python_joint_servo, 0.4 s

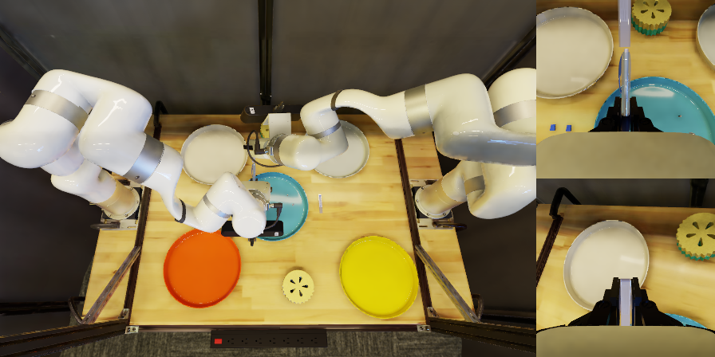R joints -5 13 -67 -54 34 117, 125 75 218, 49 42 -76, 26 -91 -33, 10. L joints -13 12 -58 43 63 50, 28 79 135, 61 0 -79, 0 -100 -1, 10. Camera -306 39 1015, 37 -1 -93, 0 -100 0
right.servo_j([-0.095, 0.228, -1.162, -0.944, 0.588, 2.040])
right.gripper.move(0.010)
left.servo_j([-0.220, 0.209, -1.004, 0.745, 1.104, 0.880])
left.gripper.move(0.010)

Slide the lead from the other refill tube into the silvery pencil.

right.servo_j([-0.084, 0.230, -1.168, -0.963, 0.606, 2.055])
right.gripper.move(0.004)
left.gripper.move(0.004)
